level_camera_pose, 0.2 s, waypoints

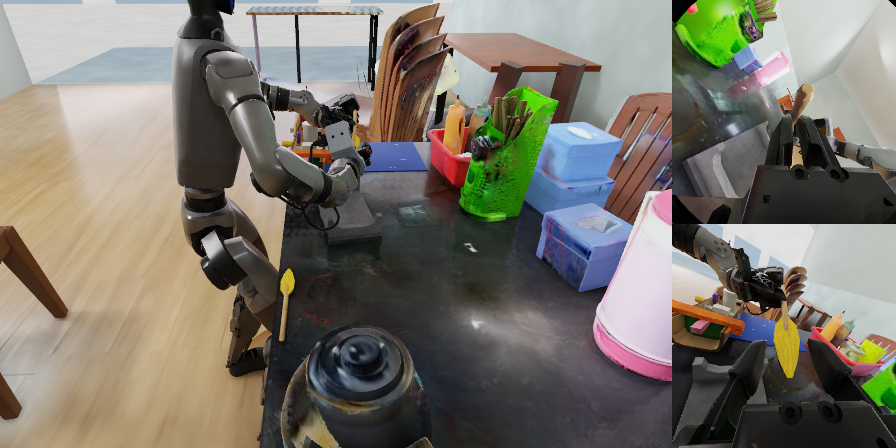R 46 367 899, 17 -2 99, 91 -39 -16, 46. L 42 343 984, 60 -9 -80, -43 -88 -22, 7. Camera 519, 0 54 84, 100 0 0
R511592475517498599591461484046 L510586496560491420457412478007

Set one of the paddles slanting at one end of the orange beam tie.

R511591475516498599590460485002 L510586496560491420458412478000
